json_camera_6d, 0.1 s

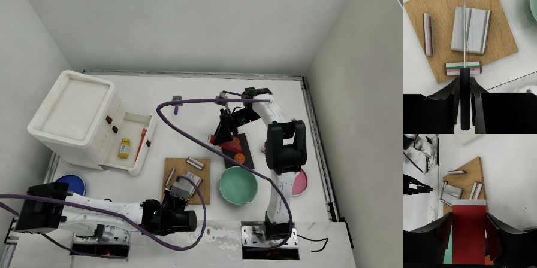R 57 14 928, -89 38 24, 9 -39 92, 50. L -82 241 863, 24 -27 93, 92 37 -13, 14. Camera 963, 2 -47 -88
{"right": {"position": [0.057, 0.014, 0.928], "rotation": [-0.440, -0.841, -0.316, 0.087, -0.390, 0.917], "gripper": 0.050}, "left": {"position": [-0.082, 0.241, 0.863], "rotation": [0.309, -0.890, -0.335, 0.921, 0.368, -0.127], "gripper": 0.014}}

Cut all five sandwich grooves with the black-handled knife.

{"right": {"position": [0.057, 0.015, 0.928], "rotation": [-0.440, -0.842, -0.313, 0.088, -0.388, 0.918], "gripper": 0.035}, "left": {"position": [-0.061, 0.228, 0.855], "rotation": [0.226, -0.875, -0.429, 0.934, 0.320, -0.160], "gripper": 0.000}}
